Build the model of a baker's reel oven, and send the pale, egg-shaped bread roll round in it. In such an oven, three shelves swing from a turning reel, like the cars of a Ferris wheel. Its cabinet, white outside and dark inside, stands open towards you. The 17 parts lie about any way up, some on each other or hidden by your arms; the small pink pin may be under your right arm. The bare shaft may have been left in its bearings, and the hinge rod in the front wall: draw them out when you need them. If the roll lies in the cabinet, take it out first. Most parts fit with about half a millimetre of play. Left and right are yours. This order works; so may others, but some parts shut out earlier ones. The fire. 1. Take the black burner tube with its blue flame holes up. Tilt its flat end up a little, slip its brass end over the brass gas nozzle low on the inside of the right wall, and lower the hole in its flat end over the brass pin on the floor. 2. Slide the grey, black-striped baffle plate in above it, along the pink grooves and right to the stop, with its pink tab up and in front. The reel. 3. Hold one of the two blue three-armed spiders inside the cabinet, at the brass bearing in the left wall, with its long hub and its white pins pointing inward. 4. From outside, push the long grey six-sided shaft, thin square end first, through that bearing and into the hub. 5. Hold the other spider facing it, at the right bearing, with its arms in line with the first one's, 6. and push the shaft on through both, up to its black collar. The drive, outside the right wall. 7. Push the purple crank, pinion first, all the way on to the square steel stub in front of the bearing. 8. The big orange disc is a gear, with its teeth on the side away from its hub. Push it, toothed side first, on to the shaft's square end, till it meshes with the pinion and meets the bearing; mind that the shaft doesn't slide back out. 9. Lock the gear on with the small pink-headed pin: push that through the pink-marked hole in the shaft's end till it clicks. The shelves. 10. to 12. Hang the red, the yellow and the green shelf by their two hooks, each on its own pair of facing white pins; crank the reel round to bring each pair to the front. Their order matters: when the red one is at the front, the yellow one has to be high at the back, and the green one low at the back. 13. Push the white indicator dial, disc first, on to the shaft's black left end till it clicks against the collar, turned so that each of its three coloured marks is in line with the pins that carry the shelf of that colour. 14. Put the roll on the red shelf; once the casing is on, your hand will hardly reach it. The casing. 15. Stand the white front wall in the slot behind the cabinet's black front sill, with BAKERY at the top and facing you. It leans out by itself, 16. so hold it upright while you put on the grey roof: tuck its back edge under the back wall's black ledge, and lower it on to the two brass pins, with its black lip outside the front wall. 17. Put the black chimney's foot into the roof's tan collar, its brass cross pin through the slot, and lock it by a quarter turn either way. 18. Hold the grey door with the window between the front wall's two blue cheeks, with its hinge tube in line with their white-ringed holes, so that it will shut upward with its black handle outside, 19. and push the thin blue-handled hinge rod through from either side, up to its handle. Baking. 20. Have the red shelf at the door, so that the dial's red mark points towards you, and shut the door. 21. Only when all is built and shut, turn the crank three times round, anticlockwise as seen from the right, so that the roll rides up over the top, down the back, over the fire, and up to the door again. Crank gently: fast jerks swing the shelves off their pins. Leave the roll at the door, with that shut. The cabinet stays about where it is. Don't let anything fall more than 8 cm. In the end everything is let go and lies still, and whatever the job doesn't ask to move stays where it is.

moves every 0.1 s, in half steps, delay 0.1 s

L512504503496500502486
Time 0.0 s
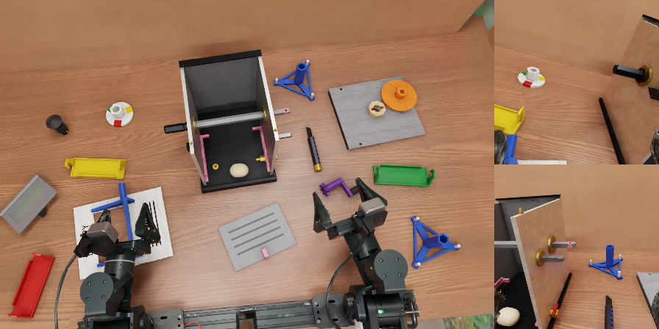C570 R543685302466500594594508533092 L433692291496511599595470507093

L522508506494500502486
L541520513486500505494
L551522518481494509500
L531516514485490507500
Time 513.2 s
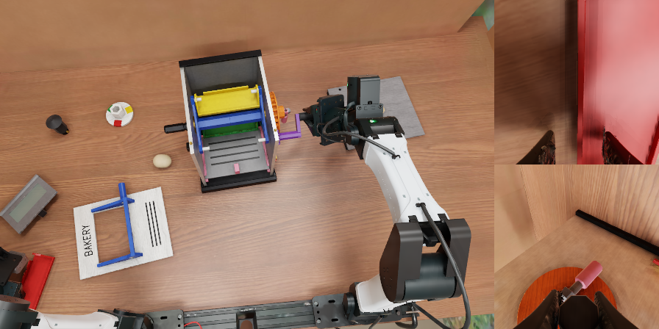C570 R531697349449570549513563423018 L358736246501600499598499481032

R522498468498506494500
R522502468496506494500
R520506467496506494500
R520510467494506494500
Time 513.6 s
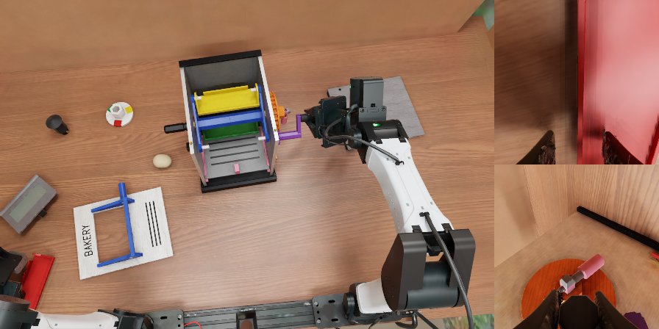C570 R531695347449570550513564424018 L358736246501600499598499481032

R520514471494506494500
R522516476494506494500
R522518478494506494500
R520518479494506494500
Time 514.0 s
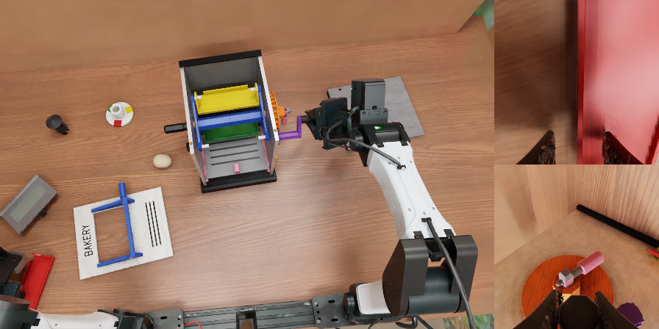C570 R531694346449570550513564424018 L358736246501600499598499481032

R520518479494506494500
R520518479494506494500
R520520479494506494500
R520520479494506494500
R520520479492506495500
R520520479492506495500
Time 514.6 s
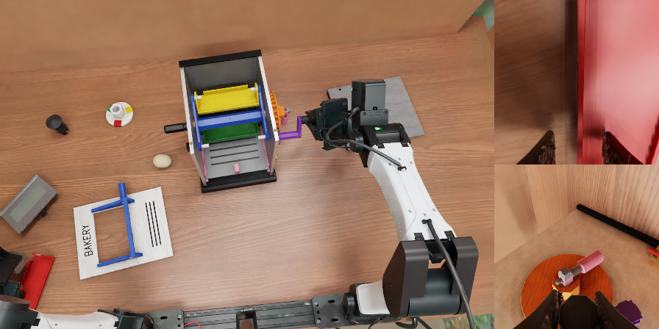C570 R531694345449570551513564424018 L358736246501600499598499481032

R519520481492506493500
R519520481494506494500
R519520481494506494500
R519520481492506493500
R519520481492506493500
R519520481494506494500
R519520483494506496500
R519520481492506495500
R520522479492506493500
R519520481492506493500
R519520481494506494500
R519520483494506494500
R519520481492506493500
R519520481492506495500
R519520483494506496500
R519520481494506494500 L500500500500500500494
R517522481492506493500 L500500500500500500494
R520522479492506493500 L500500500500500500488
R519520481492506493500 L500500500500500500488
R519520481494506496500 L500500500500500500488
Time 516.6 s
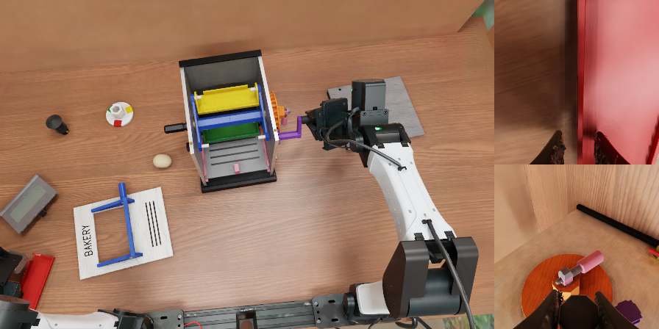C570 R531694345449570551513564424018 L358736246501600499598499481019

R519520483494506496500 L500500500500500500491
R519520481492506493500 L500500500500500500493
R520522479492506493500 L500500500500500500495
R519520481494506494500
